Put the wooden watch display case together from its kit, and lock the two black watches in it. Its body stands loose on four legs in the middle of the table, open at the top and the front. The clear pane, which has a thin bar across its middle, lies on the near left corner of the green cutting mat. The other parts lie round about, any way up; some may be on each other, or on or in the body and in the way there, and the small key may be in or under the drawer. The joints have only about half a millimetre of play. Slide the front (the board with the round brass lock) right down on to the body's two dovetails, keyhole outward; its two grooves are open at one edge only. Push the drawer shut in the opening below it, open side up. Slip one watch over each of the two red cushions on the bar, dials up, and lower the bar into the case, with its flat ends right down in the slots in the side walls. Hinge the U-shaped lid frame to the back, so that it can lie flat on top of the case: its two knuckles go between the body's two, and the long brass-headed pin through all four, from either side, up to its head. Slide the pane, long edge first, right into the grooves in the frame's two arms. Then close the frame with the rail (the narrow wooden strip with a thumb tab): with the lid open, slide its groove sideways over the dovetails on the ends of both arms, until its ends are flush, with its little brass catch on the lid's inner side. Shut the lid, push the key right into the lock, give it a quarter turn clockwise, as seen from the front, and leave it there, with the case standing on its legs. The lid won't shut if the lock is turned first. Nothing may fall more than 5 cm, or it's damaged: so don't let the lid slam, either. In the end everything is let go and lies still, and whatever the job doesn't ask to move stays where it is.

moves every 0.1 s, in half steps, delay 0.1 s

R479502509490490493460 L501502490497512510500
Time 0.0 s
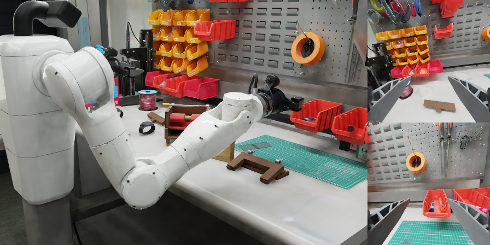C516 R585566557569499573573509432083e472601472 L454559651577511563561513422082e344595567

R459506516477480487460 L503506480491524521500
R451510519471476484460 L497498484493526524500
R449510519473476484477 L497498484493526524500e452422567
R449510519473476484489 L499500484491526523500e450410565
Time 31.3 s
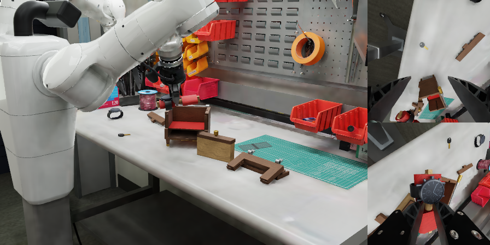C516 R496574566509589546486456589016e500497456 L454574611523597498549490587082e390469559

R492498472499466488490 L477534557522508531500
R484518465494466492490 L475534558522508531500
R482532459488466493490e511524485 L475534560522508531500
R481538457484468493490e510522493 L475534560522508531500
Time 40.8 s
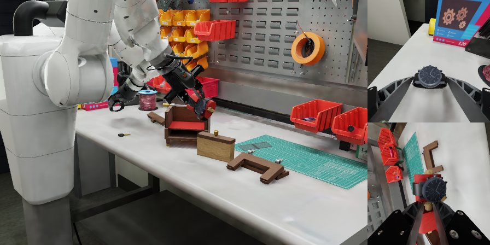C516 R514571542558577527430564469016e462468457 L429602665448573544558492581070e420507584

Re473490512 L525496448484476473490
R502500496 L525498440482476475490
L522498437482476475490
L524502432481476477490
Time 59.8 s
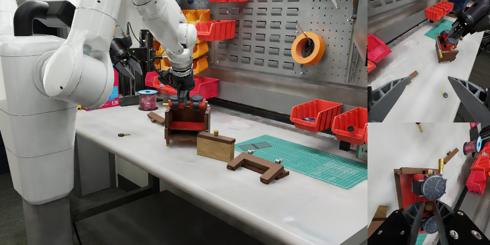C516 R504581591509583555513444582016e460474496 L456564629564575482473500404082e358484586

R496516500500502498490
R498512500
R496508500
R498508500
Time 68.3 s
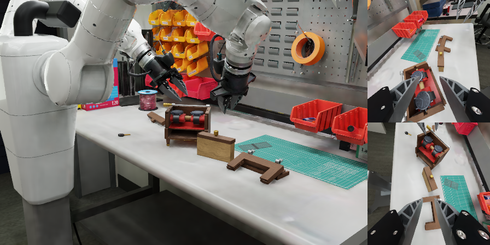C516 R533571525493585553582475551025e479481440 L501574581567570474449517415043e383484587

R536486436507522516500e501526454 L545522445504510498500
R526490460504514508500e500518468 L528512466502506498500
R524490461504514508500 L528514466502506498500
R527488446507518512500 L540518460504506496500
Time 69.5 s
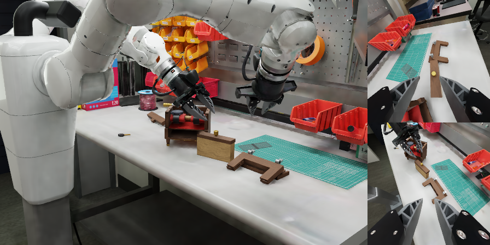C516 R547565495493577563598493519025e479490427 L522584558566568470440525424043e406490583

R538488434507522514500 L545528443502510496500
R524492461502514508500 L528516468e528522498
R509496485500506502500 L528516468502504498500e528524496
L540520460504506498500
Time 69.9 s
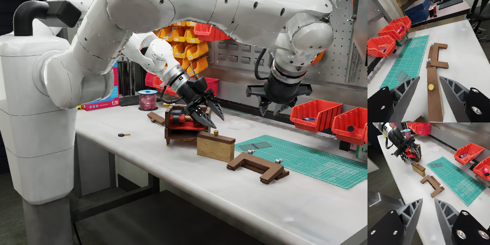C516 R552564486494575566600500508025e480492425 L529588551566567468437528427043e414494581

L545526445504508498500
L545528449504508496500
L545528449504508496500
L541524451502508498500
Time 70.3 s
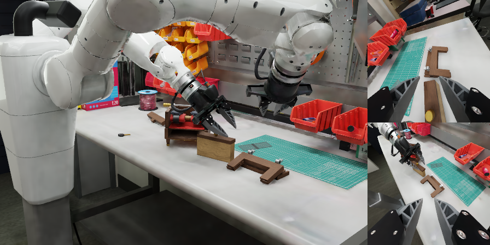C516 R552563486494575566600500508025e480492425 L538593541566567467434531432043e422500577

L528514468
L523512477502502498500
L523514477502504498500
L521514475e518528495
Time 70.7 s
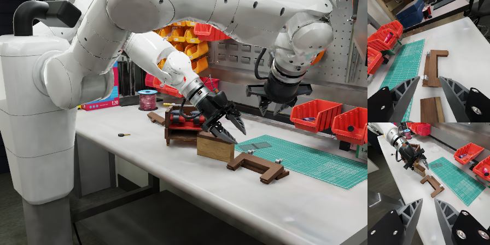C516 R552563486494575566600500508025e480492425 L544596535566567465432533434043e428504573

L519510481502502498500e514526499
L515508481
L511508483500502500500
L509508487
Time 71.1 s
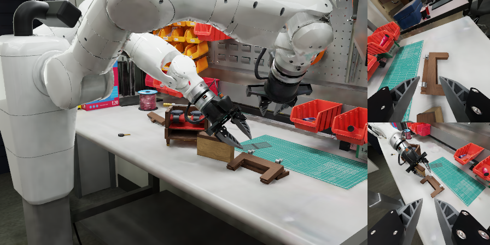C516 R552563486494575566600500508025e480492425 L547598531566566465431534436043e431509571

L509506487500502500500
L509508485500504498500
L507506488
L504506492
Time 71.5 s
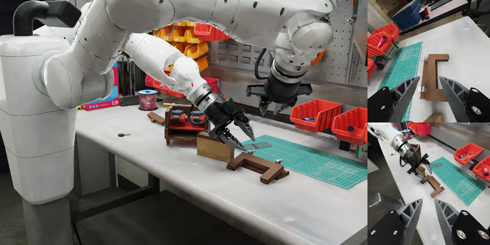C516 R552563486494575566600500508025e480492425 L549599529566566464431535437043e432510570

L502502496e500510506
Le498508508
hold
hold
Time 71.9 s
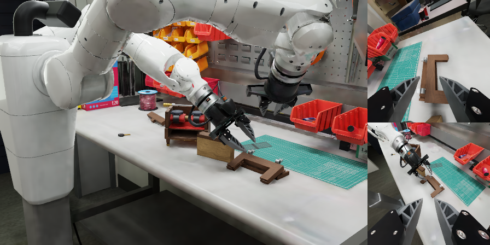C516 R552563486494575566600500508025e480492425 L549599528566566463430535438043e433512571

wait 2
L510520495498502504500
L520536493498502506500
L514528495
L512524497498500502500
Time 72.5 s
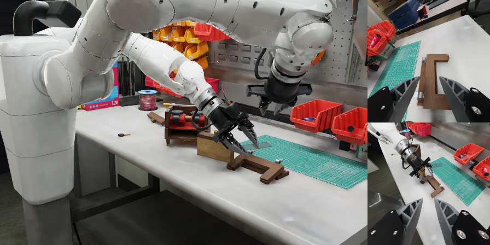C516 R552563486494575566600500508025e480492425 L552603527564567462429533438043e435516569

L516524495498502502500
L514526493
L512518493498502502500
L510516493
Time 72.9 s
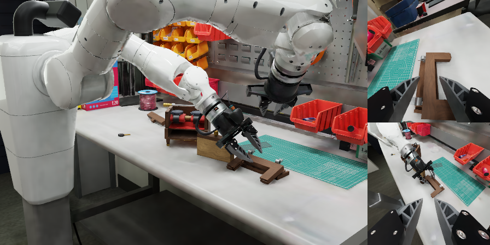C516 R552563486494575566600500508025e480492425 L554607526563567461428531438043e437521567

L512514495
L506510496
L506508496
L506510496
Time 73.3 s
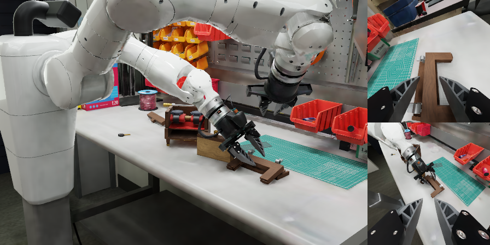C516 R552563486494575566600500508025e480492425 L556609525562567460428530438043e439525565

L508512494
L504510496
L502506498
hold
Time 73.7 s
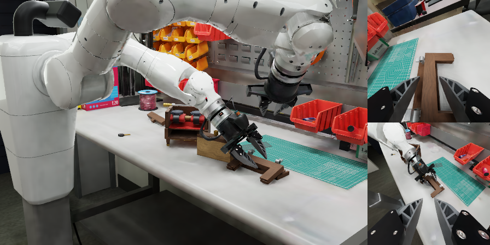C516 R552563486494575566600500508025e480492425 L558611524562567460428530438043e440527563

hold
hold
hold
L498502500502500500460
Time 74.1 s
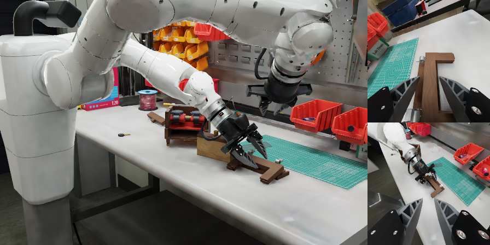C516 R552563486494575566600500508025e480492425 L558611524562567460428530438043e440527563

L498500500500500500460
L500500500500500500472
L500498500500500500474
L500498502500500500474
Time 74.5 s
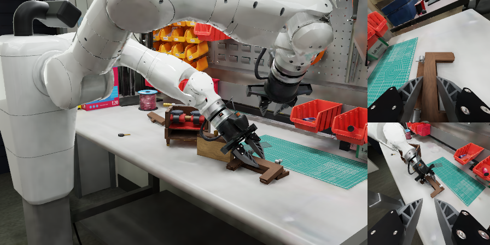C516 R552563486494575566600500508025e480492425 L557611524562568460427530438027e440526563

L500498500500500500474
L500482500
L500466500
L502454500
L502452500
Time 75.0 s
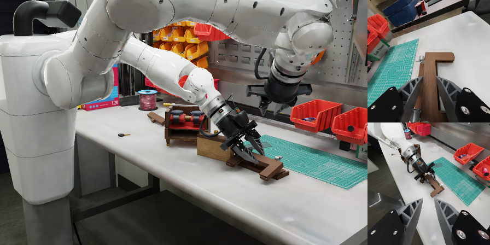C516 R552563486494575566600500508025e480492425 L557607524562568461427530438027e439524564

L502470500
L502488500
hold
hold
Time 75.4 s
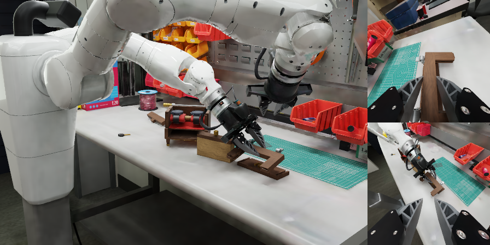C516 R552563486494575566600500508025e480492424 L557603524562568461427531438027e438520564

R495498516508496492517 L498470500
R490496531515492485517 L498440502498498498490
R482496537517492483510 L502418504
R482496539517492481500 L495424516491498490490
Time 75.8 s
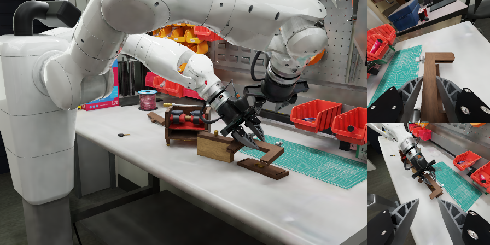C516 R551563490498570571599492511041e478493422 L557596525562567460428530438027e436517566

R480494541519490481500 L489430525483496483490
R482496535517490483500 L486446531483494485490e460484562
R480496541519490481500 L480450527479494483490e456492565
R479494549521488477500 L478444529473494478490
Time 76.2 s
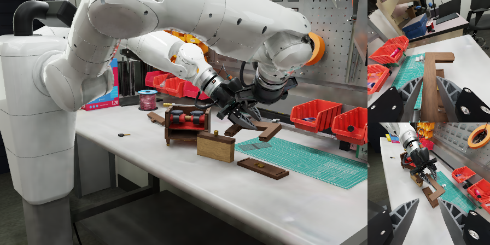C516 R549561498503560580596476515042e474494418 L555582531571556456434531432027e430511575

R482498533513492487500 L483468523483496487490
R482498535515492485500 L483470523483494485490
R483494549523490477500 L480456529477494477490
R473494558525486475500 L475454548473490476490
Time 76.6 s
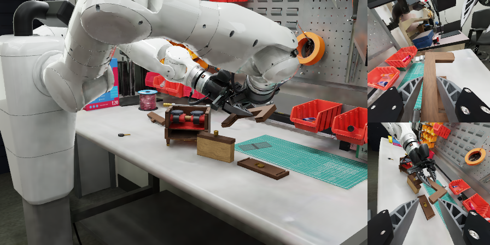C516 R546560506506549587590461516042e472497415 L552573536579539453441529425027e422512585

R473494556525486475500 L475456544473492478490
R473494556525486475500 L472456542473492478490
R473496556525486477500 L475450544473492476490
R473494558527488476500 L474452542473492476490
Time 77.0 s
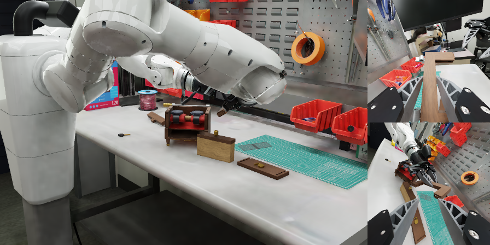C516 R541558519504529595577438515042e475503412 L546562548588511453452522415027e412516596

R473492558527488474500 L477452543471490476490e475518521
R473492558525486475500 L477452543471492476490e481514515
R475490556525486475500 L475456546475492477490
R475490556527488474500 L475454550475490477490
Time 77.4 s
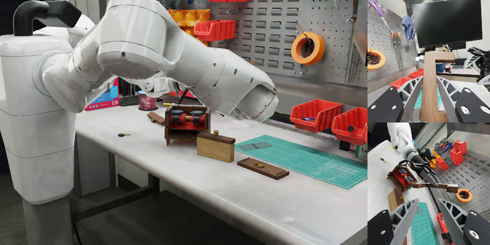C516 R537557529501514599564424510042e480512411 L542552555590489458459513410027e407520600

R477492555525488477500 L477450545473490478490
R486494533515492487500 L485468525483496485490
R492494527513494487500 L489472521487496487490
R490494529513494485500 L487462525485494487490
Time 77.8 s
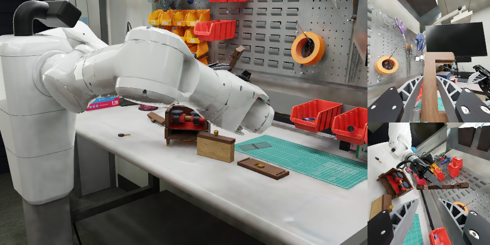C516 R533555538495499600552415502042e486523411 L538544563589471466465504406027e404525603

R488496531513492487500 L488462527485494487490
R493496522511494489500 L489470519487498489490
R493496520509496489500 L495486510494498494490
R493498520509496489500 L498494506
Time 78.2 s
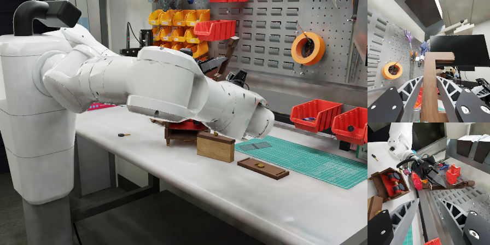C516 R531554544490492599544410497042e490530414 L536538567588462471468498405027e402527604

R495498518508496492500
R495500514506496494500
R495496512508498494500
R495496514508498494500
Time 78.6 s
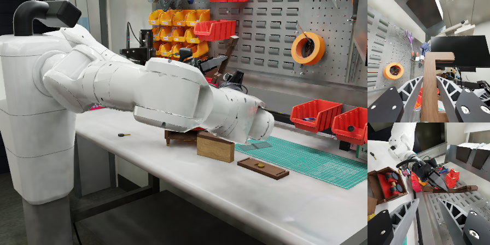C516 R529553547486486598538408492042e492535416 L536537568588461472469498405027e402528604

R495500514506496494500
R499500510504498496500
R500496504
hold
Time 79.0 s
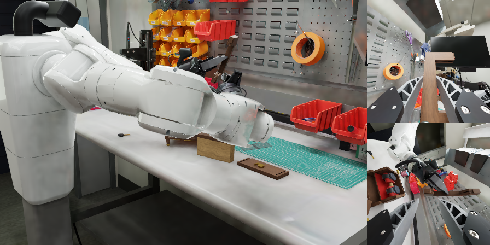C516 R528554549484484597536407490042e494538417 L536537568588461472469498405027e402528604

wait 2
R497496522
R492494539498498500500
R490490539
R494490532
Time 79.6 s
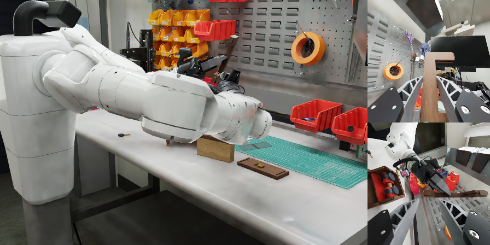C516 R528553554484485598536407492042e495541419 L536537568588461472469498405027e402528604

R496494526500498500500
R495496522
R499494516
R497496514
